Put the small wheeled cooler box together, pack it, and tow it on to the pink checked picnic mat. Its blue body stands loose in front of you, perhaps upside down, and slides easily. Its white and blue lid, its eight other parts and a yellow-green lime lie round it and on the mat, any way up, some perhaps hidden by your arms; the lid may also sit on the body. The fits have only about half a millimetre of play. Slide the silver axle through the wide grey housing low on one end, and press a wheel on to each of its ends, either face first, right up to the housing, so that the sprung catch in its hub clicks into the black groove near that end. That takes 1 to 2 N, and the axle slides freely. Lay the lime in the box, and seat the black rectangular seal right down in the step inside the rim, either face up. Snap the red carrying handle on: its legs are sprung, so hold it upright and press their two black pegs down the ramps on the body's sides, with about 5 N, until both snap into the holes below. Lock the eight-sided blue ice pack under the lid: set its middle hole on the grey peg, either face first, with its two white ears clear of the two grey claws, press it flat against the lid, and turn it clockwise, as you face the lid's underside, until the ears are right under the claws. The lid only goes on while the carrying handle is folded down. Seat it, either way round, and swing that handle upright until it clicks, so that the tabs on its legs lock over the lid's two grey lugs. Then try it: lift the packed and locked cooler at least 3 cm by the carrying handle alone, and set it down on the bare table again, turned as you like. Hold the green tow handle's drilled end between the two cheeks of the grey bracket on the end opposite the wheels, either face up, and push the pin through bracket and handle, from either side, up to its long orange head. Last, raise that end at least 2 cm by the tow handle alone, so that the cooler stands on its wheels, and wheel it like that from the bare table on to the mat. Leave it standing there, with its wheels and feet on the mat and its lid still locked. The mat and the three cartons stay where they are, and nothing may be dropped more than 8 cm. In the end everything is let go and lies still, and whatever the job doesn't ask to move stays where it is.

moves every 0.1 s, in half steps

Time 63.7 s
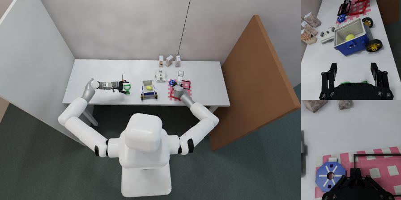C562 R569810456515564575598500481002e603748340 L461778422588543521500545411070e383729334

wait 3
R486470492500490500498
R473440486500480500498
R459430485502470502499
R450440482503464504499
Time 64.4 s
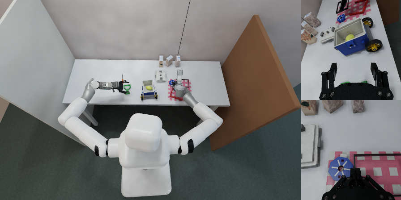C562 R563801453502565576600500497002e607744337 L461778422588543521500545411070e383729334

R449452479502462502499
R451456478502462500499
R449462479502462500499
R451462478502464502499
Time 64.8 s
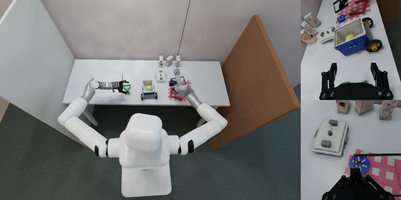C562 R553794448481565574597500525002e611739333 L461778422588543521500545411070e383729334

R451466476502464502499
R451466478502462500499
R449470477500462500499e502496498
R451470478502464500499e500498500
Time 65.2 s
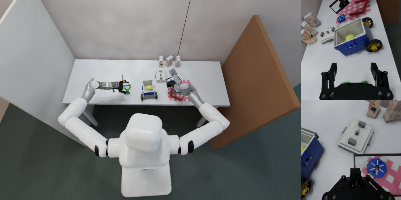C562 R542788442461565565586500551002e612737332 L461778422588543521500545411070e383729334

R454474480502464502499
R454476480500464502499
R456476481500464500499
R452478480502462500499
